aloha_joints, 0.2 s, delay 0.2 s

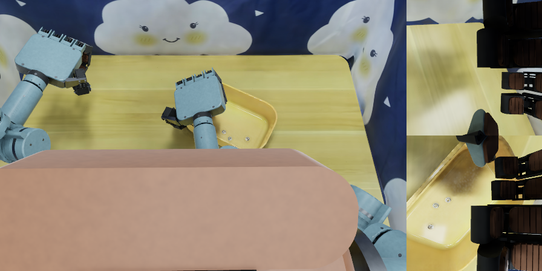R joints 133 -112 -140 -59 -53 51 47, 463 -11 89, 3 -24 -97, -96 25 -9, 8, tips -70 -82 99, -69 -100 105, -45 -105 99, -14 -82 62, 5 -92 52. L joints -31 106 -117 120 -13 -88 31, 508 274 167, 2 15 -99, 100 9 4, 21, tips -72 82 101, -70 109 105, -48 122 106, -12 82 60, 8 91 52. Camera 8 -14 846, 44 -2 -90, -1 -100 1
[-0.546, 1.847, -2.042, 2.102, -0.231, -1.529, 0.534, 0.14, -0.072, 0.082, 0.101, -0.070, 0.109, 0.105, -0.048, 0.122, 0.106, -0.012, 0.082, 0.060, 0.008, 0.091, 0.052, 2.316, -1.962, -2.443, -1.027, -0.920, 0.882, 0.828, 0.05, -0.070, -0.082, 0.099, -0.069, -0.100, 0.105, -0.045, -0.105, 0.099, -0.014, -0.082, 0.062, 0.005, -0.092, 0.052]

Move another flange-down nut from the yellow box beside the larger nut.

[-0.546, 1.847, -2.042, 2.102, -0.231, -1.529, 0.534, 0.15, -0.072, 0.082, 0.100, -0.070, 0.109, 0.105, -0.048, 0.122, 0.106, -0.012, 0.082, 0.060, 0.008, 0.091, 0.052, 2.338, -1.936, -2.480, -1.029, -0.863, 0.831, 0.848, 0.05, -0.070, -0.081, 0.099, -0.069, -0.100, 0.105, -0.045, -0.105, 0.099, -0.014, -0.082, 0.062, 0.005, -0.092, 0.052]
